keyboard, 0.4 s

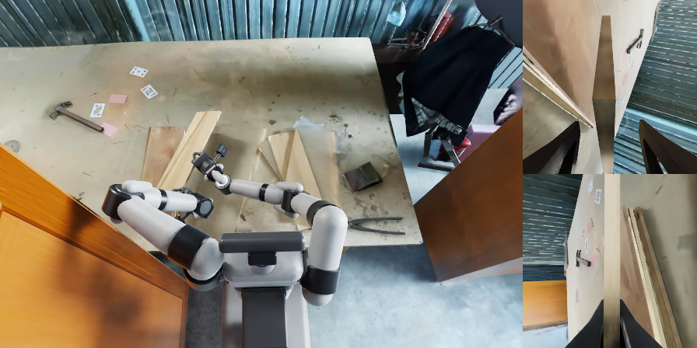R -290 1142 685, -58 36 73, 39 91 -14, 10. L -340 1133 502, -74 40 55, -39 -91 13, 49. Camera 1292, -1 89 46, 100 2 0

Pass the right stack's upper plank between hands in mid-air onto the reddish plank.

R> x10 L> a2 f1 w2 x40
